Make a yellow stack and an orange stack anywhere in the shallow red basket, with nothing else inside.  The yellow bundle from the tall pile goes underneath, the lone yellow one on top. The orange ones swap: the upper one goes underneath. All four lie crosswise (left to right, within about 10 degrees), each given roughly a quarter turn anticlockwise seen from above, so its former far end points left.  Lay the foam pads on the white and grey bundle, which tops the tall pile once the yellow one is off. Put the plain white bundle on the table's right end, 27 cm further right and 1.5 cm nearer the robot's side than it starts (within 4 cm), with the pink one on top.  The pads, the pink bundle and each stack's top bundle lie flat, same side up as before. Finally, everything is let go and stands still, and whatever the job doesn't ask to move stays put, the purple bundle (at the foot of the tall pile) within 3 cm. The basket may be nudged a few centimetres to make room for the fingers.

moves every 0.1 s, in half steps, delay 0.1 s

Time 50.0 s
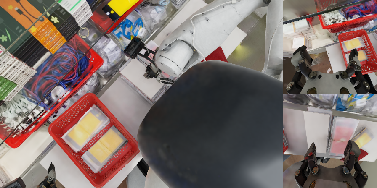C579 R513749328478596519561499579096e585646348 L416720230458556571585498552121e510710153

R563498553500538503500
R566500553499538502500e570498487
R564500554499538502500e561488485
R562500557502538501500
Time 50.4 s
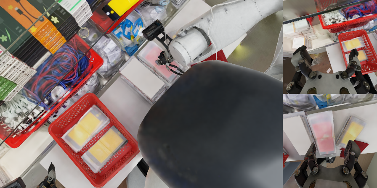C579 R527749339483596524580500560096e600647346 L416720230458556571585498552121e510710153

R560502556502538501500
R559510554502534501500
R556516552503532503500
R541524536502520501500
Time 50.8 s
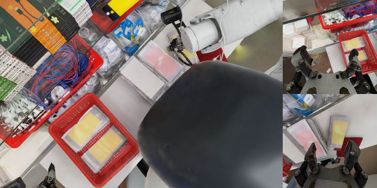C579 R539751350488595529592500538096e610648342 L416720230458556571585498552121e510710153

R524528521500506500500
R511516509e492488503
R507506501e492488503
R499496504
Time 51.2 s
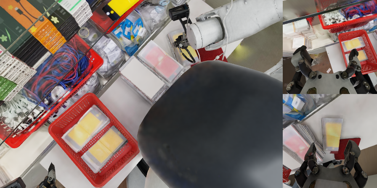C579 R542755352489595529593501536096e612649342 L416720230458556571585498552121e510710153

hold
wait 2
R500518503
R499538504
R503560503498502499500
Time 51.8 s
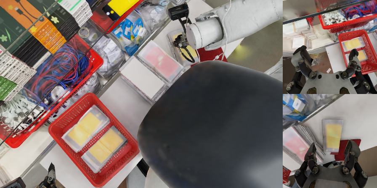C579 R541758353488595529593501536096e609648343 L416720230458556571585498552121e510710153

R504572501
R507548498e451500516
R508538497e456498514
R503544503
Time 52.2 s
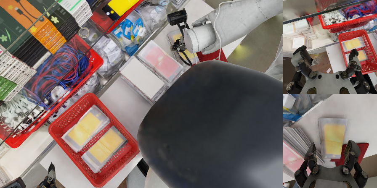C579 R541769353488595529594502535096e600650346 L416720230458556571585498552121e510710153

R504542501
R504532498
R501514498500502500460
R501506498500502500460
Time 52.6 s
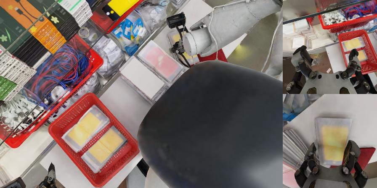C579 R541775353488595529594501535091e595651347 L416720230458556571585498552121e510710153

R498502499500500500460
R501502498500500500460
R501500498500500500460
R501500498500500500460
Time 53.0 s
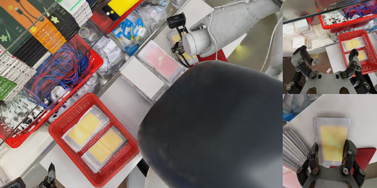C579 R541775353488595529594501535081e595652347 L416720230458556571585498552121e510710153

R508492507
R515484513
R511462512e524470494
R502444507e529462491
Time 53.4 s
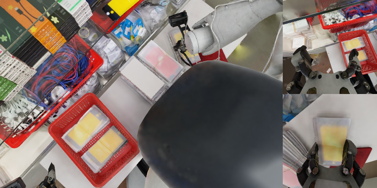C579 R544773355489595529594500535081e598650347 L416720230458556571585498552121e510710153

R495430506
R495424503
R493434502
R492446503e512458489
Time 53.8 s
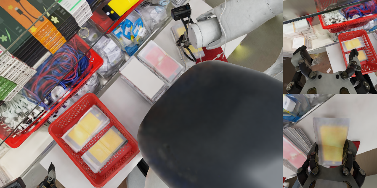C579 R544760355490595529594500535081e605643344 L416720230458556571585498552121e510710153

R495470503e495466496
R495486506
hold
hold
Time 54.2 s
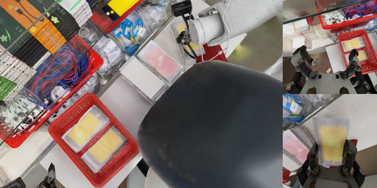C579 R544755356489595529594501534081e606639343 L416720230458556571585498552121e510710153

hold
R491482489500490500490
R485466481500482500490
R466464460500472500490
R452472442500466500490e441450507
R444484427499462502490e421454511
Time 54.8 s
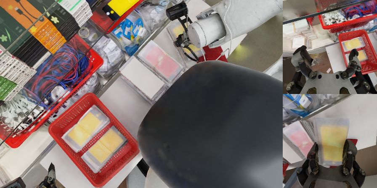C579 R539750349485595527588501548081e603634343 L416720230458556571585498552121e510710153

R447494427501460498490
R445500423501460498490
R444500421500460500490
R447502421498460499490
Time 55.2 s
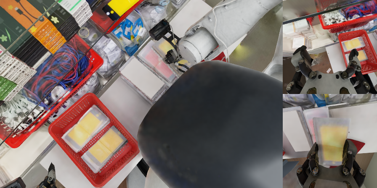C579 R526748333477595521569500573081e585628344 L416720230458556571585498552121e510710153

R445502423498460499490e407484493
R444502421500460500490e403484486
R445500423500460500490
R445500420498460499490
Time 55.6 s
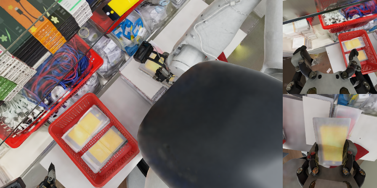C579 R515748317472595513545501589081e567626342 L416720230458556571585498552121e510710153

R444500424500460500490
R442500427502460501490
R443502426500460500490
R441500424500460500490
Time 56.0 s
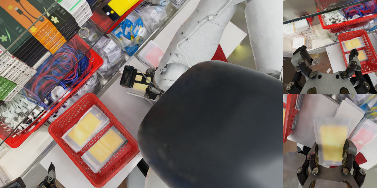C579 R503748301469595505517501598081e552625337 L416720230458556571585498552121e510710153

R442500427500462500490
R442500427500462500490
R442500427502462501490
R441500424502462501490
